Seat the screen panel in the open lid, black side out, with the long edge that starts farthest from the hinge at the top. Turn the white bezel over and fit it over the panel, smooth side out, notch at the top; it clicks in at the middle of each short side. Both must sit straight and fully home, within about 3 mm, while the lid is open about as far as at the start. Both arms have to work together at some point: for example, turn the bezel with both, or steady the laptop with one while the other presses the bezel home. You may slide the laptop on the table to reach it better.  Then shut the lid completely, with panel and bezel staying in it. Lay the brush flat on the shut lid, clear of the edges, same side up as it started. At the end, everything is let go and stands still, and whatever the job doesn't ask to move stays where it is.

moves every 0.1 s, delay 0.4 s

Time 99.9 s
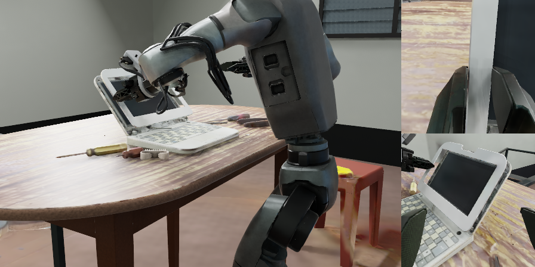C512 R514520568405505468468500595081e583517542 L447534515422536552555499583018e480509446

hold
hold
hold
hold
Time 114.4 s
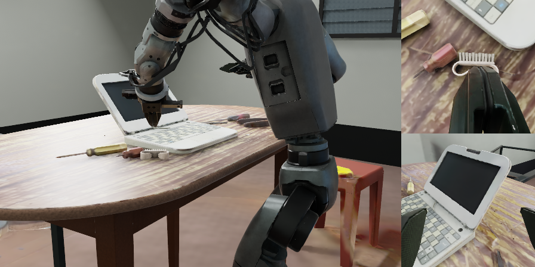C512 R516520567404506472472502596081e586517540 L475544475500579561600498502000e497477420

L502506493498499498500
L502506494498499498500
L501504495
L501502497
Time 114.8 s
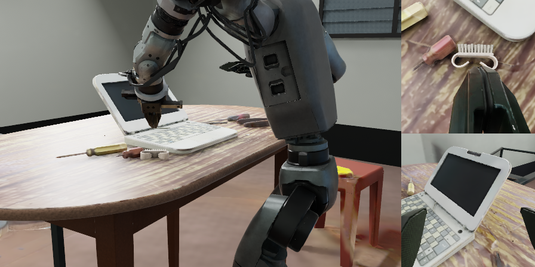C512 R516519567404505472472501596081e586517540 L475544473501580560600498501000e498475420

L501502498
hold
hold
hold
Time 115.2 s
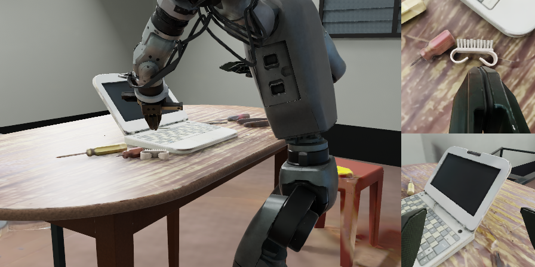C512 R516520567404505472472501596081e586517540 L475545472502581559600496502000e498475420

hold
R489504501501499498500 L500500500500500500540
R479507503502498496500 L500500500500500500540
R465516505502496492500 L500500500500500500540
R457523507502495489500 L500500500500500500540
R453526508502494488500 L500500500500500500532
R454529508502494487500 L500500500500500500517
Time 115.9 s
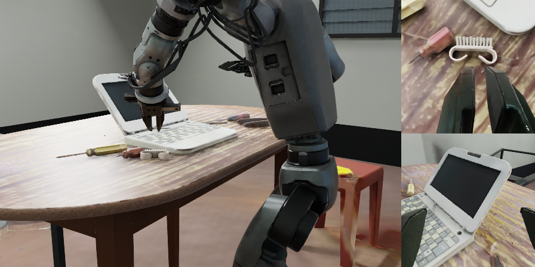C512 R514519567405505471470500596081e584517541 L475546471502581559600496502020e498475420

R459528507502495488500
R463527505502495488500
R472522503503496490500
R477518501502497492500
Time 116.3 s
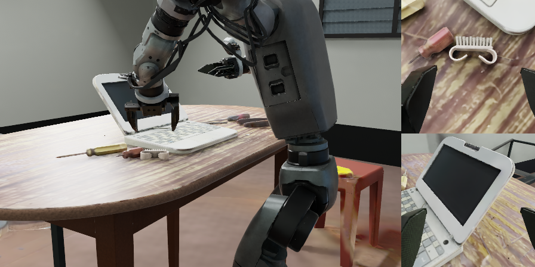C512 R498523570408514464464498593081e572517550 L475546471502581559600496502073e498475420

R480516498502497494500
R478514496501497495500
R476514491501497496500
R474515486501498497500
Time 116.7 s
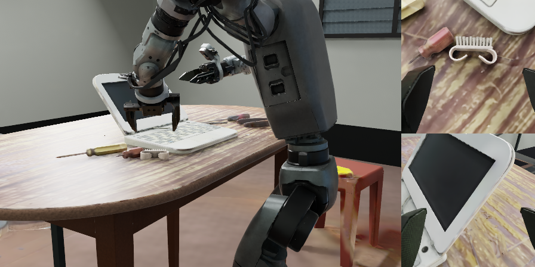C512 R485530572412525460459500591081e557515555 L475546471502581559600496502074e498475420

R473514481502498498500
R473513478
R477509480
R480507482
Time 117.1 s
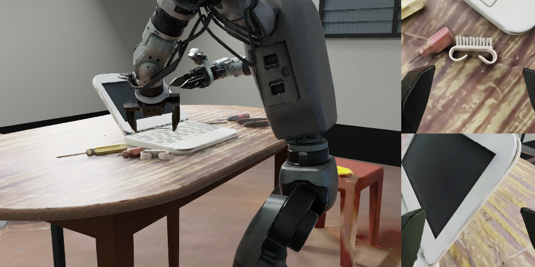C512 R478534571414528458457502590081e550514555 L475546471502581559600496502074e498475420

R489500488
R495495491501497501500
R500490492501496502500
R502488492500496502500
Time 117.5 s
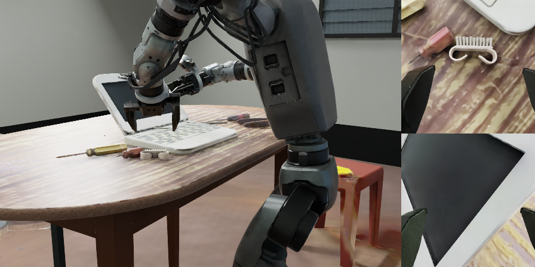C512 R471538565414530458457503590081e545516553 L475546471502581559600496502074e498475420

R503486492500496503500
R503485492500496503500
R504482490499495504500
R505480488499494505500
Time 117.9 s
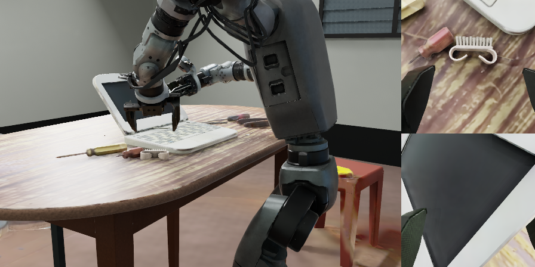C512 R470538563415530457456502590081e545516552 L475546471502581559600496502074e498475420

R511474483499492507500
R516469479498489509500
R523465473497487510500
R526465470496486511500
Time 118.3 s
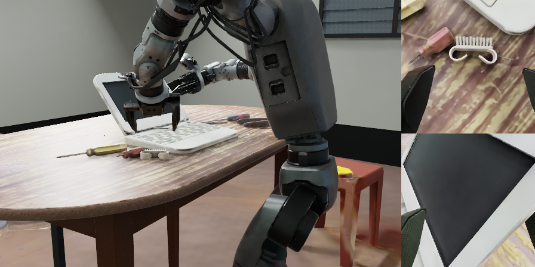C512 R473537563415529457456504590082e549517553 L475546471502581559600496502074e498475420

R530468468497485510500
R531472467498485508500
R531477468499486504500
R530481469500488500500
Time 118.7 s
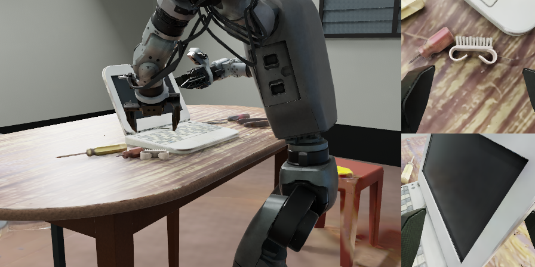C512 R482530558417523449449505586082e558518552 L475546471502581559600496502074e498475420

R532489469501489496500
R535495468502489493500
R536503468503489492500
R536510469503490491500
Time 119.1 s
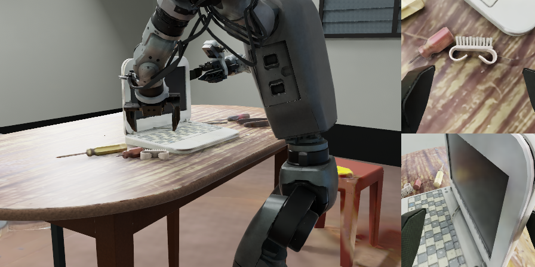C512 R492525551422519441440505580082e567518551 L475546471502581559600496502074e498475420

R534518472503493491500e528488491
R532524474504495491500e527489488
R525530477504499492500
R520536479505502492500
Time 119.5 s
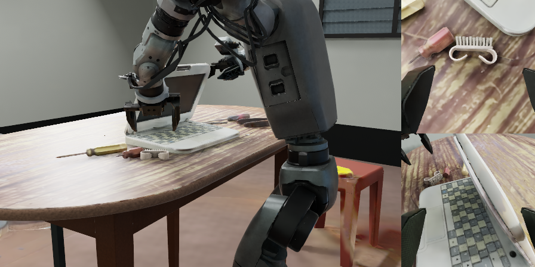C512 R504526542431528434433509574082e578514549 L475546471502581559600496502074e498475420

R515540483505504492500
R512541485505504492500
R507533489504503493500
R505527492503502494500
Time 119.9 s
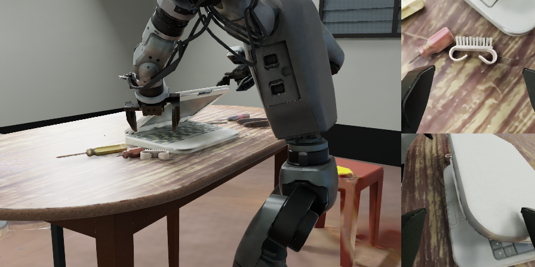C512 R515535534437539433432515572082e587511545 L475546471502581559600496502074e498475420

R503521496502502495500
R502519496501502496500
R501516497501502497500
R500515496501502497500
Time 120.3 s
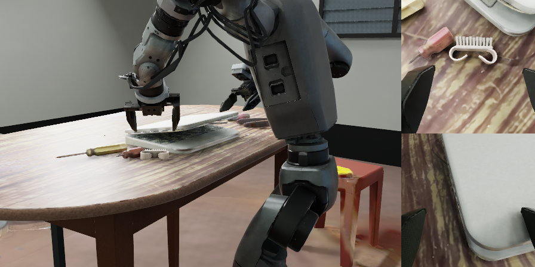C512 R519547529438548438437517576082e590513540 L475546471502581559600496502074e498475420

R501510497
R501506497
R502504497
R502504497
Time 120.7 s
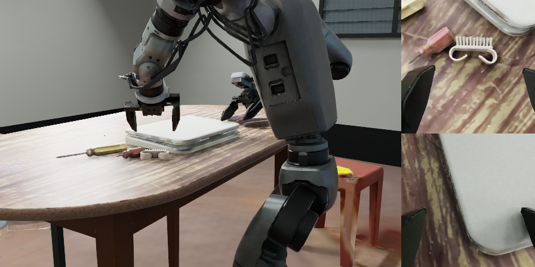C512 R519552529438552440440518578082e590514539 L475546471502581559600496502074e498475420

R501504497
R501504497
R502504498
R502504498
R502503499
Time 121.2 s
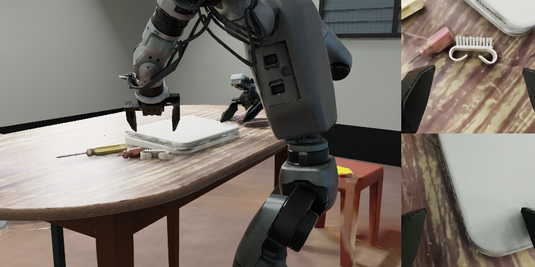C512 R519553529438551441440517578082e589514539 L475546471502581559600496502074e498475420

R501502500
R501502500
R501502500
R501502500
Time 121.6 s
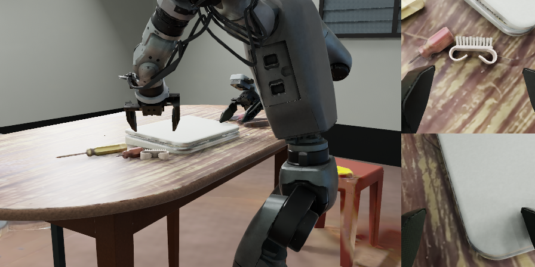C512 R519553528438551441439517578082e589514539 L475546471502581559600496502074e497476420

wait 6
R503491503 L499507503
R504481506 L499515505
R505473515 L498521505
R502467520499499503500 L497522503
R503465533500499504500 L498519502
R505465542500500504500 L498516501
R506466547500501503500 L498513502
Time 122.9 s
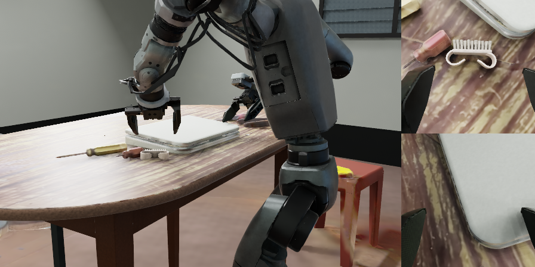C512 R521551530440554441441519578082e590512540 L476548473503580560600495501074e496479420

R505465547500500504500 L499513502
R503470537500500504500 L499513503
R502476529501501505500 L499513503
R500484516501500504500e499483509 L500512503
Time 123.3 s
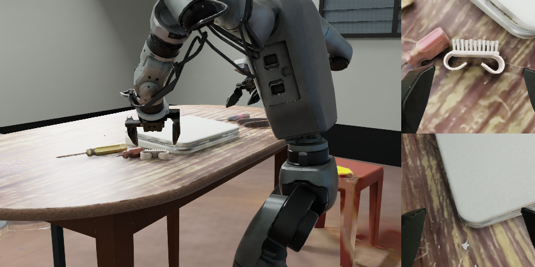C512 R524542541441554441441521578082e591507544 L475555475503580560600496501074e494485420

R498489509502500504500e500483508 L499510502
R496492504501499504500 L499506501
R495493502500500505500 L500503500
R496493503501500504500
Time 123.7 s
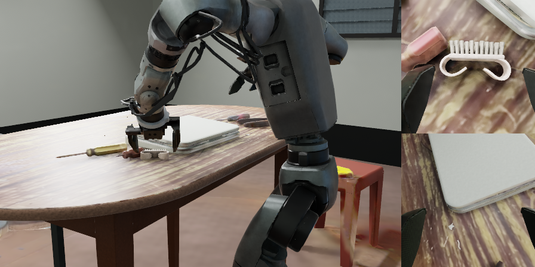C512 R526535552440553440441521578082e589503548 L475559476503580559600495502074e492489421

R496492503502500504500
R497494503502500503500
R498496501
R500498500
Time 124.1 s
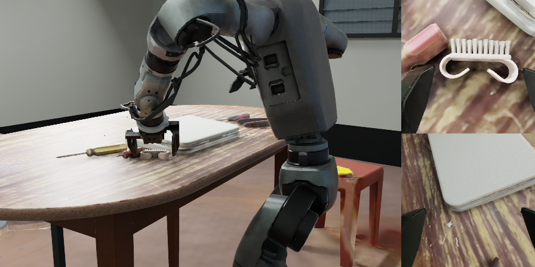C512 R526534553440553440441521578082e589500550 L475561476502581559600496502074e492491421

hold
hold
hold
hold
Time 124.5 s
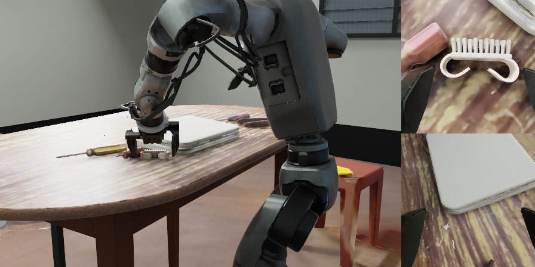C512 R525533554438552441441518578082e589500550 L475561476502581559600496502074e492491421

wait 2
L499500502500500500494
L500500503500500500494
L499499502
L499499501
L498498501
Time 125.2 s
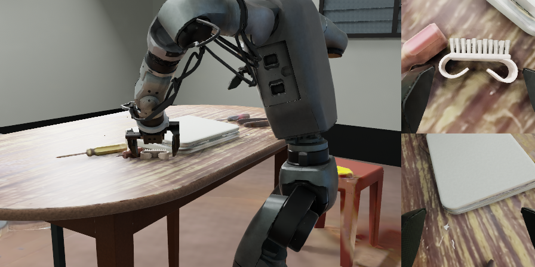C512 R525533553438552441440518578082e589500550 L475561476502581559600496502074e492491421

L498498501
L498499501
L498499501
hold
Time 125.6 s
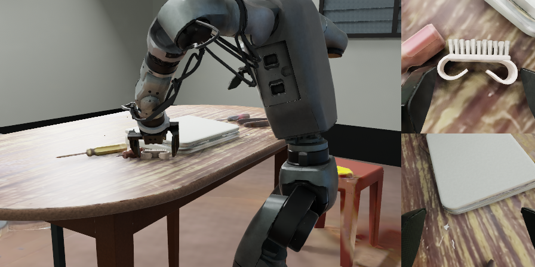C512 R526533553438552441440518578082e589500550 L475561477502581558600496502070e492491421

L499499501500500500478
L499500500500500500478
L499500500500500500487
L500500500500500500487
L500500500500500500487
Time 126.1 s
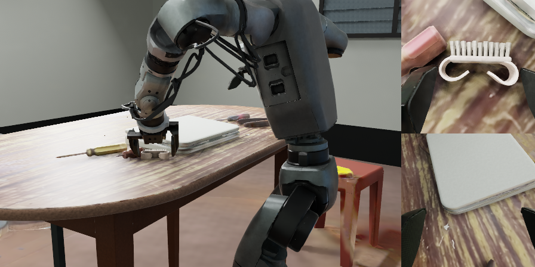C512 R526533553438552441440518578082e589500550 L475561477502581558600496502066e491491421

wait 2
L500495500
L500490500
L500478500
L501469501
L505469509501500500490
L509474518501502499490
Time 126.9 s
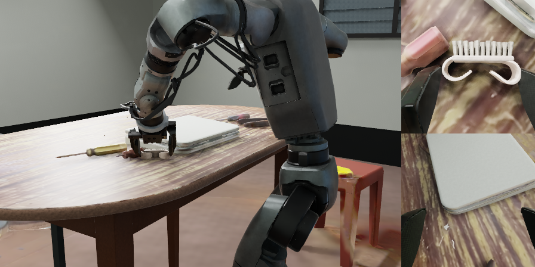C512 R526533553438552441440518578082e589500550 L474560477502581558600497501062e492491421

L512484528501503500490
L512491532500503500490
L517497540500504500490
L517497543499505501490
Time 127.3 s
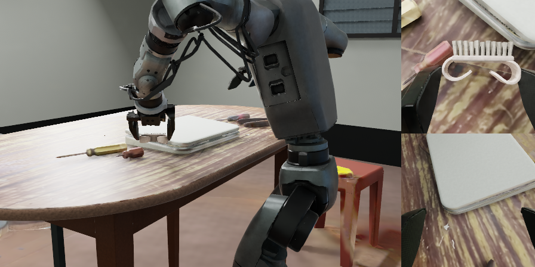C512 R526533553438552441440518578082e589500550 L475550480502581559600498500062e492486421

L518498543499505501490
L516499541498505502490
L513500533498504501490e484527536
L509501527498502501490e489522532
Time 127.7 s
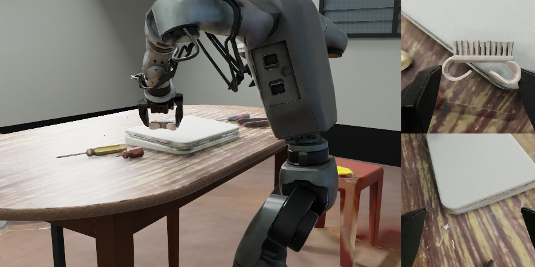C512 R526533553438552441440518578082e589500550 L479547492504579561600499495062e488491425

L504500518498501501490
L502499514
L502501511500501501490
L504504511
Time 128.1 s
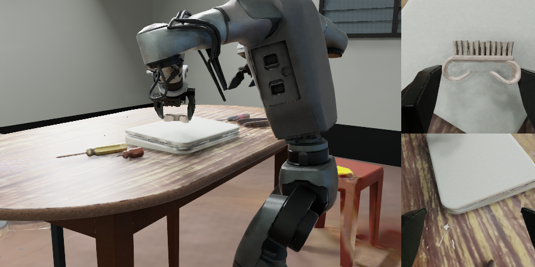C512 R526533553438552441440518578082e589500550 L485546507507579561599501488062e480501438

L503508509
L501510507
L498511503
L499512502
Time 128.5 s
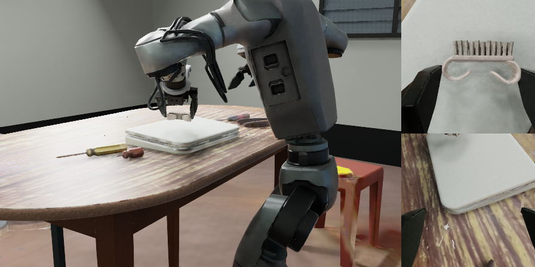C512 R526533553438552441440518578082e589500550 L487546513507580560599501487062e479505444

L500511502
L501510502
L501506501
L500502501
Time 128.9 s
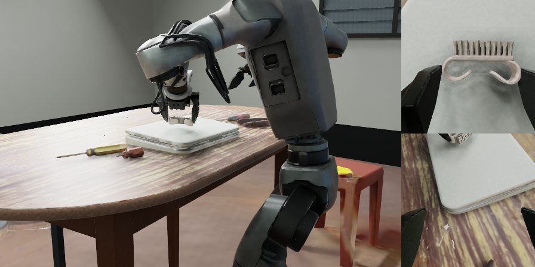C512 R526533553438552441440518578082e589500550 L487550514507580560599501487062e479507446

hold
hold
L501500501500501501521
L501500501500501501521
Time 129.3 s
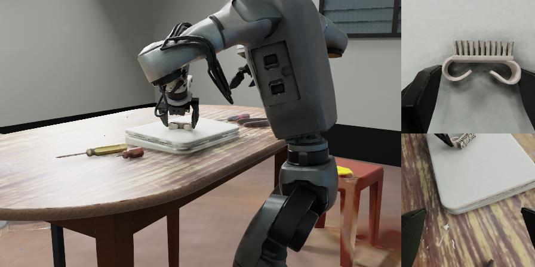C512 R526533553438552441440518578082e589500550 L487552514506580560599502487062e480508446

L501500501500501501516
hold
hold
hold
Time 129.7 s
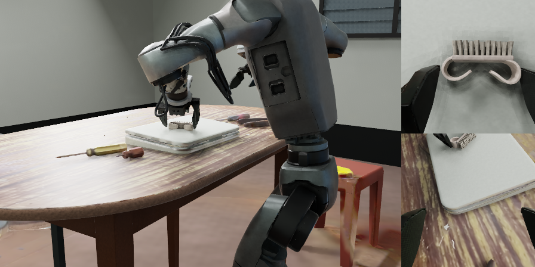C512 R526533553438552441440518578082e589500550 L487553515507580560599502487073e480508446

hold
L500492498
L499485495
L499478491
L499475489
L498476485
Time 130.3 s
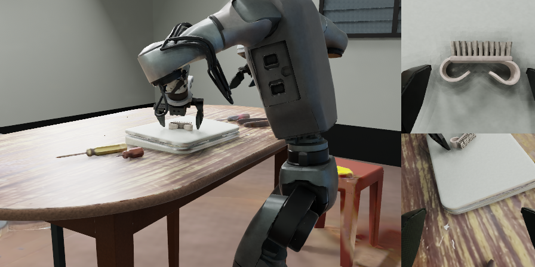C512 R526533553438552441440518578082e589500550 L487552515507580560599502486081e479508446

L497477483
L494477479
L493476476
L492477476
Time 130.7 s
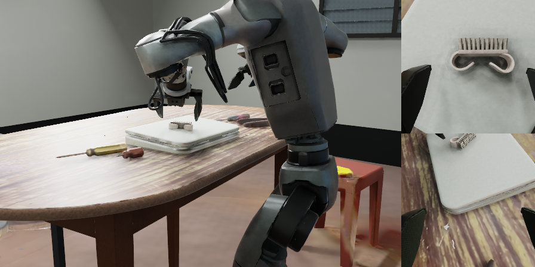C512 R526533553438552441440518578082e589500550 L486546512505580560599504486081e479504443

L493477479
L496484485
L496488489
L497493495
